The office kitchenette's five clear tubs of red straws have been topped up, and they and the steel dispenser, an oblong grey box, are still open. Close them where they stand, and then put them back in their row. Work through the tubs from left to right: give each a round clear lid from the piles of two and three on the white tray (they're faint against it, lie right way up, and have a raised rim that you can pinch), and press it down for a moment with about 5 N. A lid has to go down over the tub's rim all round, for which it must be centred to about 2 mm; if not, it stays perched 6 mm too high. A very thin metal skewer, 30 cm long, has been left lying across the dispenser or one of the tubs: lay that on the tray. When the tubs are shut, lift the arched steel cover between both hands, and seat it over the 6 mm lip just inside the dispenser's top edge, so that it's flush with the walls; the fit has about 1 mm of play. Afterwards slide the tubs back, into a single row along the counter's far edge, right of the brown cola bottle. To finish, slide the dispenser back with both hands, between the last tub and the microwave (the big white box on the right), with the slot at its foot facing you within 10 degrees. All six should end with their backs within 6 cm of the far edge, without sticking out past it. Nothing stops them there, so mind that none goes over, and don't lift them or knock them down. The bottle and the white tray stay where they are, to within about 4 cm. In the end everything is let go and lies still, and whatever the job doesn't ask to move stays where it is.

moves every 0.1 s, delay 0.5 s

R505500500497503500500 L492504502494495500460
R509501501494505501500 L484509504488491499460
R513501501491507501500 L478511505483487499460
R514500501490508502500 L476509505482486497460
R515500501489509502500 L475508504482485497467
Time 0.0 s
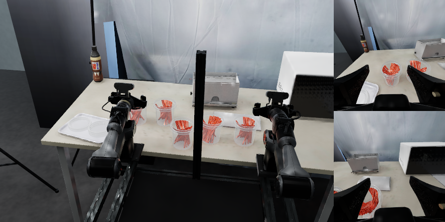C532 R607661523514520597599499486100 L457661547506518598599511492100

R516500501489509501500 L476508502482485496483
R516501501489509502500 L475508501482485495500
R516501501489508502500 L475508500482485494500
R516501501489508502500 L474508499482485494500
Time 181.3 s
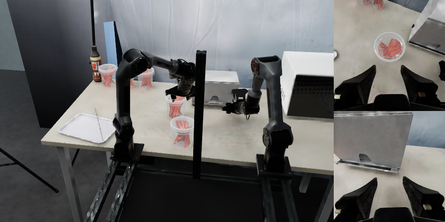C532 R583700587488548587599501513064 L513675563485584552597502525065

L502538503
L501544505
L501546507
L500540507
L497532513
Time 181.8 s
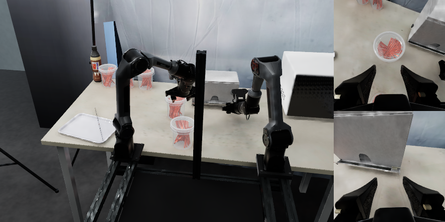C532 R583700587488548587599501513064 L513678563487584553597500525065

L494525520
L492516524
L491510524500499500500
L490505527
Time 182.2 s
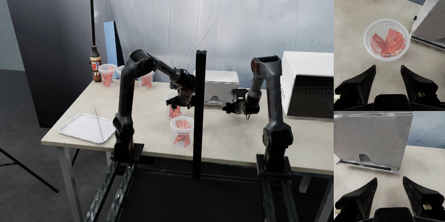C532 R583700587488548587599501513064 L514691565488584553597499523065

L491503532501499501500
L490503538504502504500
L489503543508503506500
L491503535507504506500
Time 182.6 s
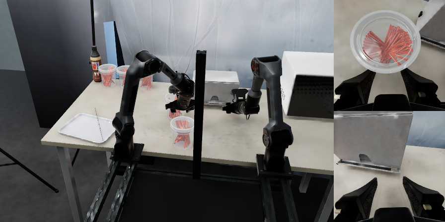C532 R583700587488548587599501513064 L512697571488584553597498525065

L492504535509504510500
L491504537510504514500
L490503543509504514500
L486501546507502512500
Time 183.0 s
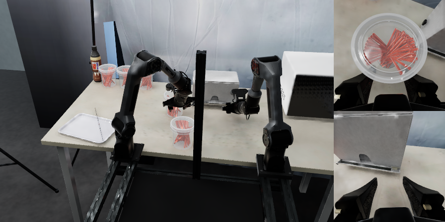C532 R583700587488548587599501513064 L509698582486581556597500524065

L486500540505501509500
L487499540504501504500
L488499542503500499500
L490500541503500496500
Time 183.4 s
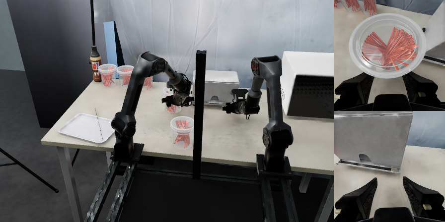C532 R583700587488548587599501513064 L507699593481574565598509518065

L492500542503501493500
L493501543503502491500
L494501540502501490500
L493501541502500493500
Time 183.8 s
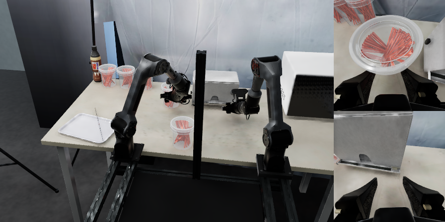C532 R583700587488548587599501513064 L504699606479570569598512518065

L493500542501500497500
L494501539
L493501540
L493502538499499500500
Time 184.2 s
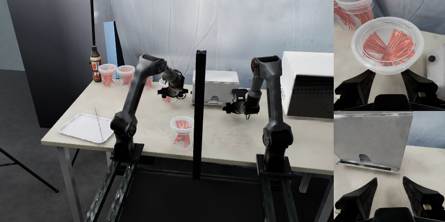C532 R583700587488548587599501513064 L501699620486569571598502518065

L493502535
L493502529
L493502523
L493502518
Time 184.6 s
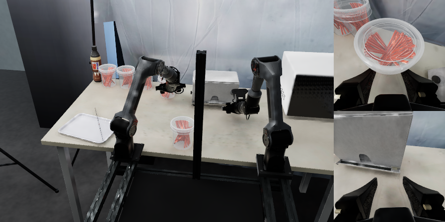C532 R583700587488548587599501513064 L499699633488568572598499518065

L493503515499498500500
L494503510
L494503508
L493503508
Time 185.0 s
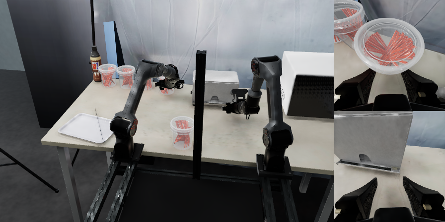C532 R583700587488548587599501513064 L498699644489569572598498517065

L493502509
L493502509
L493502509
L494502506
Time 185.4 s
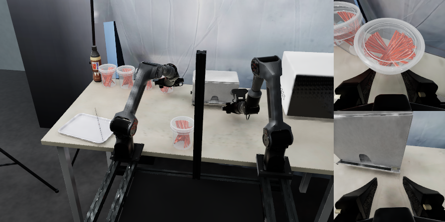C532 R583700587488548587599501513064 L498699647489569572598497518065

L495503503
L496503501
L496503501
L496502501
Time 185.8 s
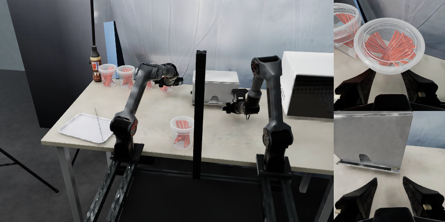C532 R583700587488548587599501513064 L497699650489569572598497518065

L496502501
L496502501
L497502501
L498501500
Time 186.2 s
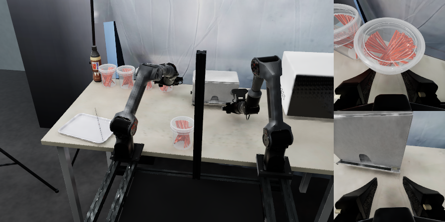C532 R583700587488548587599501513064 L497699651489569572598498518065

hold
hold
hold
L501483488
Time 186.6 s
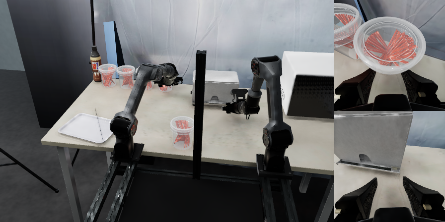C532 R583700587488548587599501513064 L496699651488569571598498519065

L502467476500501500500
L504455464500502500500
L507448460501503499500
L510451455500504499500
L509455452500504499500
L508461448499505499500
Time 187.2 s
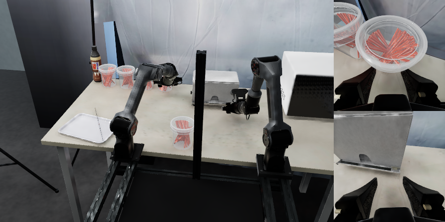C532 R583700587488548587599501513064 L495697648487570570598499520065

L508463446499505500500
L507470450499505500500
L507475453499505500500
L506480459499504500500
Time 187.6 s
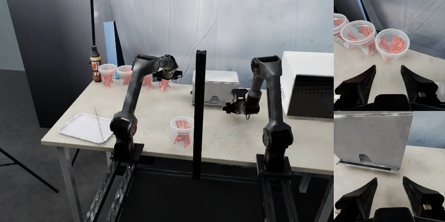C532 R583700587488548587599501513064 L496681635489570571599498517065

L506483459499505500500
L507484457499505500500
L507486459499505500500
L507487458499506500500
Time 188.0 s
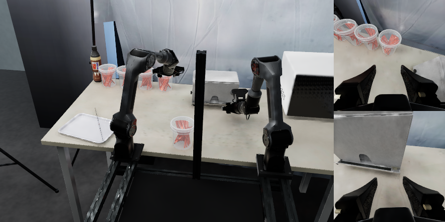C532 R583700587488548587599501513064 L498670619492571570599499513065

L507489457499506499500
L506490458499506499500
L507492457498506500500
L507493456498507500500
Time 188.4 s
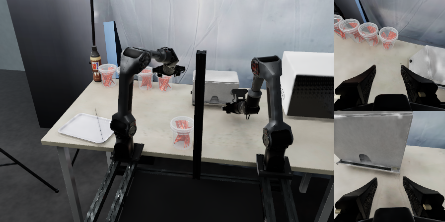C532 R583700587488548587599501513064 L499664606495571570600499508065

L507494457498507500500
L508496456498508500500
L508497455498508500500
L508498456498508500500
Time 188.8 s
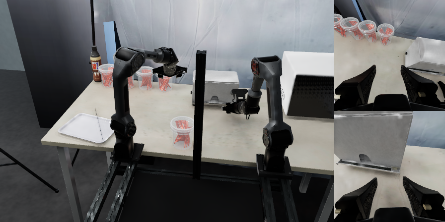C532 R583700587488548587599501513064 L501660594500572569600498502065

L508500456497508500500
L508501455497509500500
L507502456497509500500
L507503456497509501500
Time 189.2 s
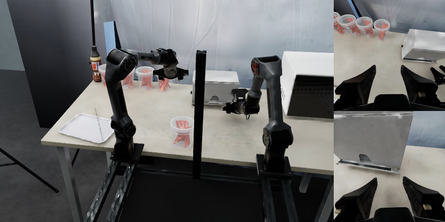C532 R583700587488548587599501513064 L504658580506574568600498494065

L507504455496510501500
L506505457496509500500
L505507456496509500500
L505508455496510501500
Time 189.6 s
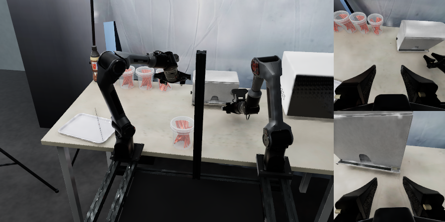C532 R583700587488548587599501513064 L507657566512575565599498484065

L505508457496510501500
L503509457496510501500
L501510456496510501500
L500510458496509501500
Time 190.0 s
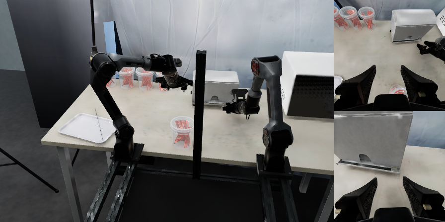C532 R583700587488548587599501513064 L509658552519578560596498473065

L498512459496509502500
L495514459496509502500
L494515461496509502500
L491517461496508502500
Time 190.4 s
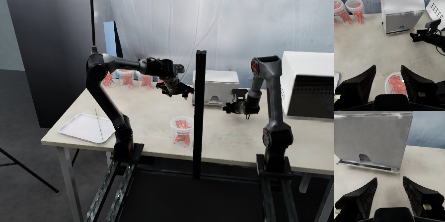C532 R583700587488548587599501513064 L512660538525580554592498461065

L488517463496508503500
L487517467497507503500
L490513479498505502500
L490512484499503501500
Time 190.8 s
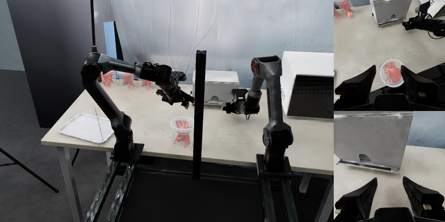C532 R583700587488548587599501513064 L512664525529583547587498450065

L489512487499503501500
L488512488499503501500
L489511490
L491509492500502501500
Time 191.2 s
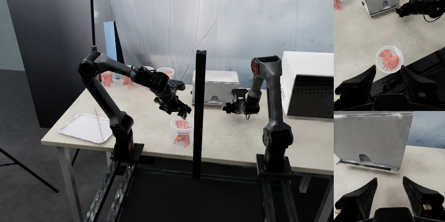C532 R583700587488548587599501513064 L509668514531585542582499443065

L492508493
L493507495500502501500
L493507495
L493507495
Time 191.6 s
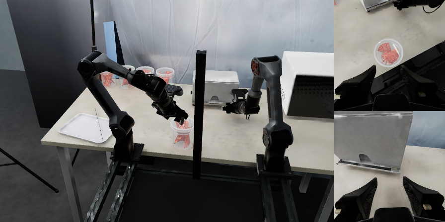C532 R583700587488548587599501513064 L506671510532586540580499440065

L494507496500501500500
L495505499
L496503500
L498502500
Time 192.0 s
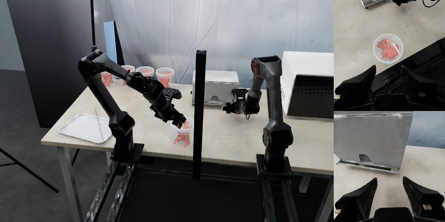C532 R583700587488548587599501513064 L505673507531587539578499438065

L498502501
L498502501
L498502501
hold
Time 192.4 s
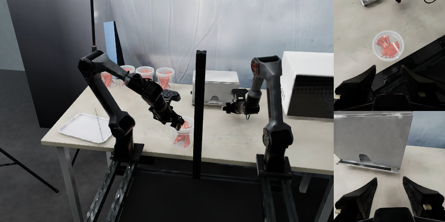C532 R583700587488548587599501513064 L504674506531587538578499437065

hold
hold
hold
hold
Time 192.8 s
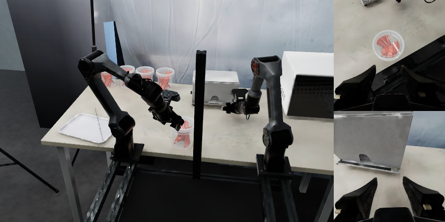C532 R583700587488548587599501513064 L503675506531587538578499437065

L502514501
L503529502
L505540502
L508544503
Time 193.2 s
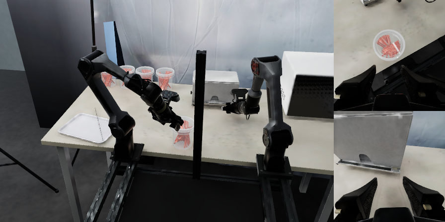C532 R583700587488548587599501513064 L503675506531587539578500437065

L510544505
L509538505
L512528510499499500500
L515520516500497500500
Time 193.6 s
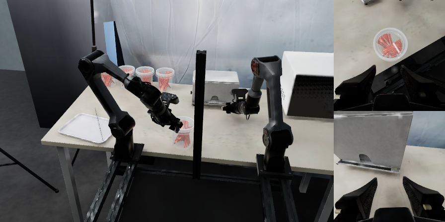C532 R583700587488548587599501513064 L503681507532586539578500437065

L517512523500493500500
L517507525500490500500
L519502528499484500500
L520500531499479499500
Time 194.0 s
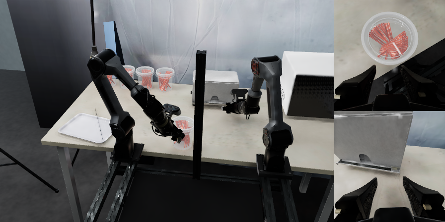C532 R583700587488548587599501513064 L506694509532586539578499437065

L519500534499476499500
L516500536499475500500
L511500540500474501500
L508500542500474501500
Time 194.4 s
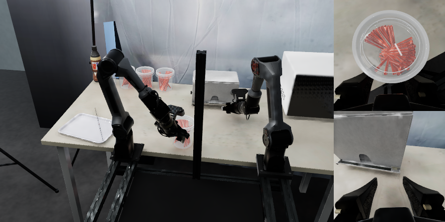C532 R583700587488548587599501513064 L510697517527586542584500446065

L504501544500473501500
L502501545500473501500
L499501546500474501500
L496501546500476501500
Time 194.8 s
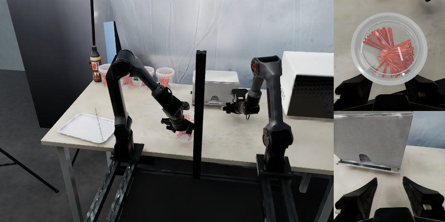C532 R583700587488548587599501513064 L516697528518586547595498468065

L495502534500482501500
L493502534500485501500
L491502537501486501500
L491502534501489501500
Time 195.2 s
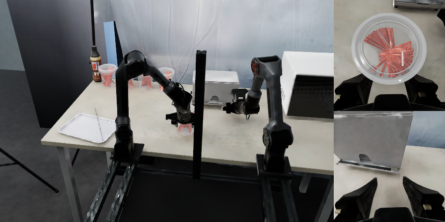C532 R583700587488548587599501513064 L518697543504586551600498495065

L488502535502493502500
L486502538502496502500
L488502535502498502500
L490502537501503501500
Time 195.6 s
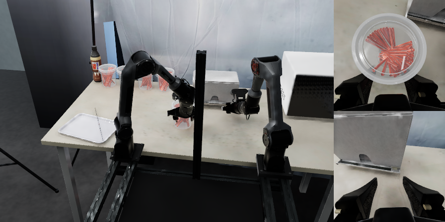C532 R583700587488548587599501513064 L517697554495586551599498513065

L490502539501507500500
L491501536501507500500
L491501538501510500500
L491501540501512501500
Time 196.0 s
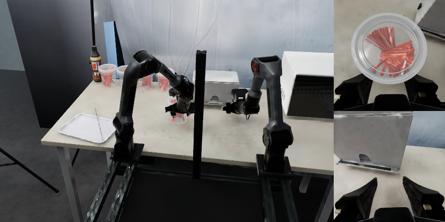C532 R583700587488548587599501513064 L512697565490584553598499521065

L493501536501511500500
L495500538501511500500
L496500541501512500500
L498500537500511500500
